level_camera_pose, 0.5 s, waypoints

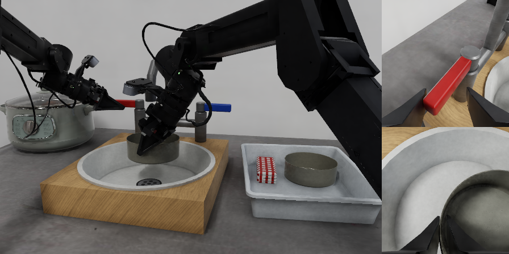R -98 214 618, -55 83 12, 24 1 97, 7. L -193 164 832, 81 46 37, 42 -1 -91, 40. Camera 311, 0 26 97, 100 0 0
R475554405445583512524501597007 L452541458581546537542499409040

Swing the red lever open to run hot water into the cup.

R476554404445583512524501597000 L454540447575545548554498416040
